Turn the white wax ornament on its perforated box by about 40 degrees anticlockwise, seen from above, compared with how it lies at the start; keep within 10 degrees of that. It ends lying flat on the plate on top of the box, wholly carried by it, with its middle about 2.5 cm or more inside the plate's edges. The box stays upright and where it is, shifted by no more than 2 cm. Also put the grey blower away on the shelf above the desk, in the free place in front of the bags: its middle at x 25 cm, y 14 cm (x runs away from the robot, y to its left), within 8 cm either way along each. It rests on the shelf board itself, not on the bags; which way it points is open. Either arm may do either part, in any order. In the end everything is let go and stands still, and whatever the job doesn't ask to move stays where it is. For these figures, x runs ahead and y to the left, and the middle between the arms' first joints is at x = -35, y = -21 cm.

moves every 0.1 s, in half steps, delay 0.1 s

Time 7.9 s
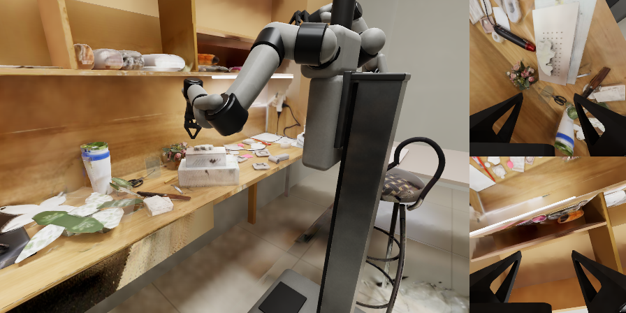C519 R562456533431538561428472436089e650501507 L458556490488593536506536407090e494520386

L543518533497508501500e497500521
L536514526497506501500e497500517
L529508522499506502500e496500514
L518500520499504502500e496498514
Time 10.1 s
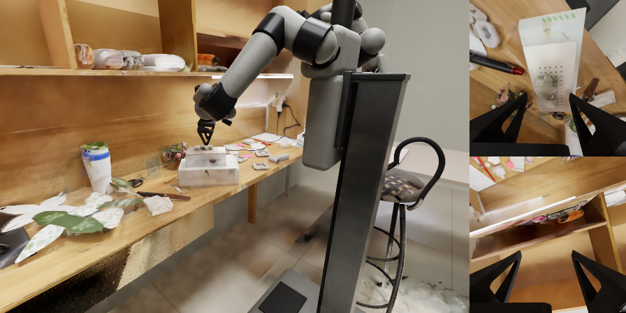C519 R562456533431538561428472436089e650501507 L469569498498600506500506400074e488514404

L506512510495502497500e489472519
L507520504e488466509
L495516501
L487508499500498500500
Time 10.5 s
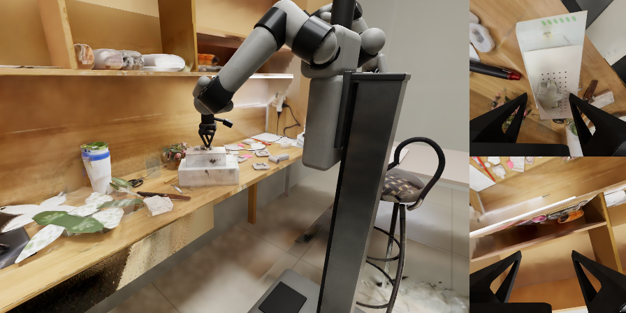C519 R562456533431538561428472436089e650501507 L470572500500600501498501400074e486510410

L497512501
L500514500e492474509
L502512504e491470511
L496508502500500500500
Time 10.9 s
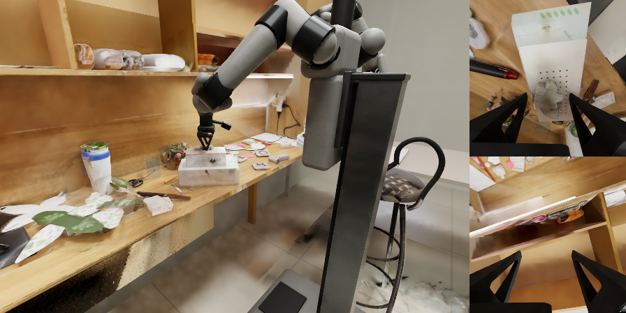C519 R562456533431538561428472436089e650501507 L470575500500600500498500400074e486508411

L488500500
L499500502
hold
hold
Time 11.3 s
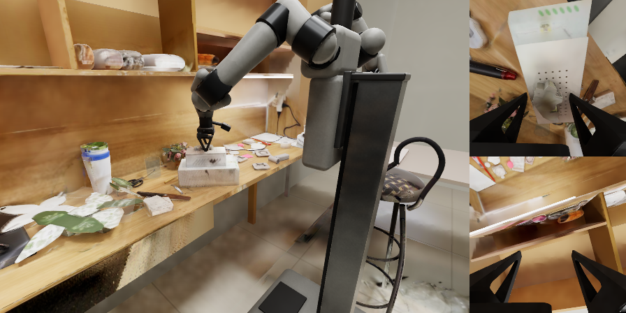C519 R562456533431538561428472436089e650501507 L469576499500600499499499400074e485506411

L499498502501500498495
L499498502501500498495
L501500503500500500490
L502498501500502500490
L502500501500502500490
